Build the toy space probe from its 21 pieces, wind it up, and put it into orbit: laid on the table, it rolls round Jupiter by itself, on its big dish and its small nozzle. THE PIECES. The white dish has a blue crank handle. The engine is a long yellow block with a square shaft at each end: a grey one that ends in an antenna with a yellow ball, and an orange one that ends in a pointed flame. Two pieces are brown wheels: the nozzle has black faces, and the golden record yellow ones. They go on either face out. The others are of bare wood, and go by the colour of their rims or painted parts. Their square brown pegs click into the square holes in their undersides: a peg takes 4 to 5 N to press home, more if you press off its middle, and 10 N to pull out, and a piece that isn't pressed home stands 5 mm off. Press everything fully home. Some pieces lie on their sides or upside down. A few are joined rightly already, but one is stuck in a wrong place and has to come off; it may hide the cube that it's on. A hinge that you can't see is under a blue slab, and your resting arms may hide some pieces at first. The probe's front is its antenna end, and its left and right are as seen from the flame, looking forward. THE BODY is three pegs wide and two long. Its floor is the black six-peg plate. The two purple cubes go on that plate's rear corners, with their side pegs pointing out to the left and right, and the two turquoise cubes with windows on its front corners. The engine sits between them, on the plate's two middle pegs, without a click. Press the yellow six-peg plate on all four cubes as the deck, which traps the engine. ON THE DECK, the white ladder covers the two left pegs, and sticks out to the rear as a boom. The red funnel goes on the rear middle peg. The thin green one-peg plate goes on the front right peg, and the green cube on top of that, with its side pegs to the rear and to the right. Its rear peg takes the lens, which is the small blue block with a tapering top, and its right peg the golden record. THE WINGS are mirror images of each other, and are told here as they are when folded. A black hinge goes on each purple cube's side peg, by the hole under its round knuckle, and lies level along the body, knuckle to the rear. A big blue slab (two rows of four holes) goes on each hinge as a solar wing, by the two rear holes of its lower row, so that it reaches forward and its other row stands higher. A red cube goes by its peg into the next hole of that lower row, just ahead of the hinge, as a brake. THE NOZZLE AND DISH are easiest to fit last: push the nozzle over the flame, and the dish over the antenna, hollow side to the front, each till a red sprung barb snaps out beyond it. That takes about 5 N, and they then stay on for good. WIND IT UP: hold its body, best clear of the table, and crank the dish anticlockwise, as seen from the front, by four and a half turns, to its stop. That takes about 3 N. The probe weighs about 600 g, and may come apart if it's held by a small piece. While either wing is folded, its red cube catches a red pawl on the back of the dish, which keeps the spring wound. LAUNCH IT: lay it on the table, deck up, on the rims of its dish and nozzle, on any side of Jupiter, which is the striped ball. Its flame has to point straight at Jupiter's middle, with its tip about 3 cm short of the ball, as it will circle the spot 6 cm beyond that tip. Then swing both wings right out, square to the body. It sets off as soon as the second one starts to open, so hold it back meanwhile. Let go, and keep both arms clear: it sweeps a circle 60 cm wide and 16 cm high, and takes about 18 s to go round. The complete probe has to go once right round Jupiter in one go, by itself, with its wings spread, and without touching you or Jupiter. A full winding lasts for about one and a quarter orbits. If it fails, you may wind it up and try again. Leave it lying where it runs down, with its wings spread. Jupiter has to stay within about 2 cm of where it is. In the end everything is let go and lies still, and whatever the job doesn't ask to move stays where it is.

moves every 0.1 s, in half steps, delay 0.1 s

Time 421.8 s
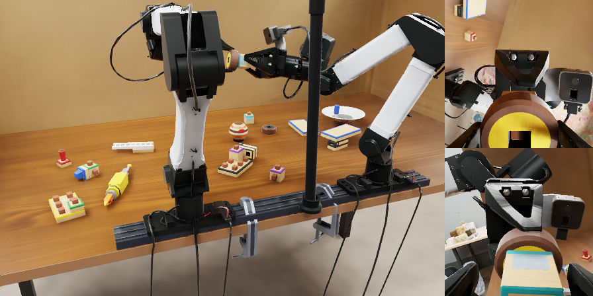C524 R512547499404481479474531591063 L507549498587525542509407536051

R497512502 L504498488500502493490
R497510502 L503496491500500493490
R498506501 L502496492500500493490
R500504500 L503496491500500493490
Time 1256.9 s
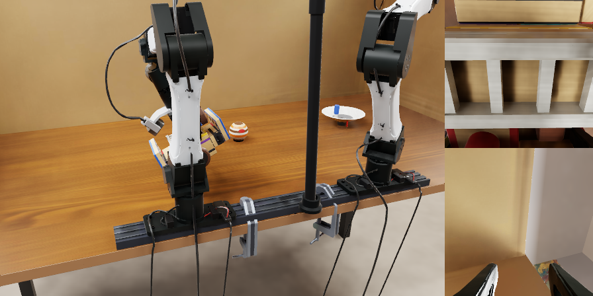C524 R613484551472465589512406467038 L484596488541591504472508596063

R594492504504532507500
R598502509503532508500
R593510509502532506500
R594518511500532507500
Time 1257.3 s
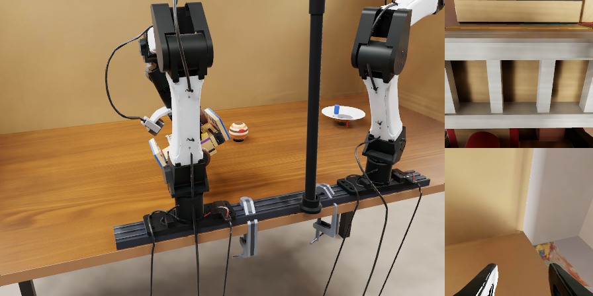C524 R626486551485465593508406466038 L484596488541591504472508596063

R573514511502524506500
R572524514499524506500
R576532516499524506500
R589542517496528505500
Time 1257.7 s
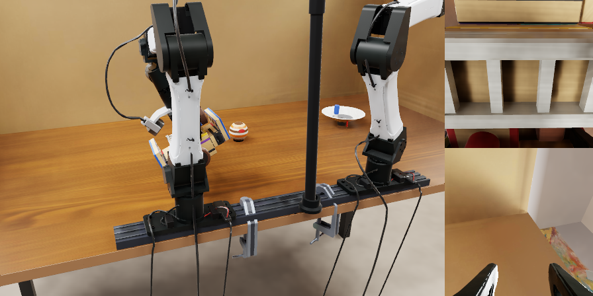C524 R636490552494468594506405468038 L484596488541591504472508596063

R572532517499522506500
R567536517498522504500
R566542518495520503500
R575554522493522504500
